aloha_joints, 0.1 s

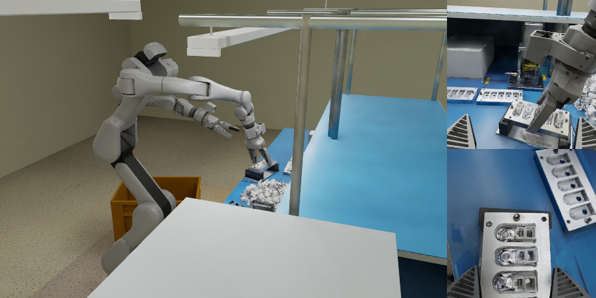R joints 39 8 -109 -65 93 -52 -4, 510 220 63, 23 29 -93, 94 -30 13, 82. L joints 127 -15 -6 -163 2 16 -17, 337 260 199, 93 0 -36, 1 -100 2, 119. Camera 993 -1658 848, -33 88 -34, 94 35 0
[2.219, -0.267, -0.106, -2.843, 0.037, 0.275, -0.296, 0.99, 0.685, 0.135, -1.907, -1.131, 1.631, -0.912, -0.068, 0.69]

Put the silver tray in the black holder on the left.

[2.219, -0.267, -0.106, -2.843, 0.037, 0.275, -0.296, 0.99, 0.681, 0.137, -1.908, -1.128, 1.635, -0.916, -0.062, 0.52]
